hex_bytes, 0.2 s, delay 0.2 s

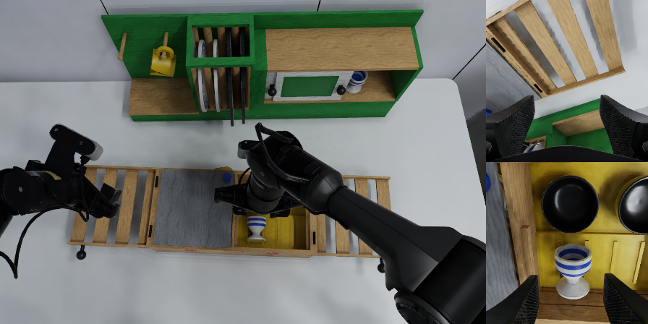R 26 702 161, -7 99 -9, 100 7 -4, 47. L -259 638 191, 18 93 33, -88 0 47, 70. Camera 799, 0 94 35, 100 0 0

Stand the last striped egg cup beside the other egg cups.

7FD8057FC8008008008928008008008008008004D1
